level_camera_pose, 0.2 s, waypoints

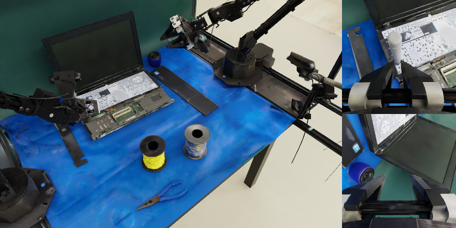R -19 592 933, -87 47 -13, -42 -86 -30, 45. L -315 667 648, -15 64 76, 98 0 19, 5. Camera 747, 0 73 68, 100 0 0
R495648483413547487458414470045 L421667412485564576598500519005

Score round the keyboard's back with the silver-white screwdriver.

L421669412485564575598500519000
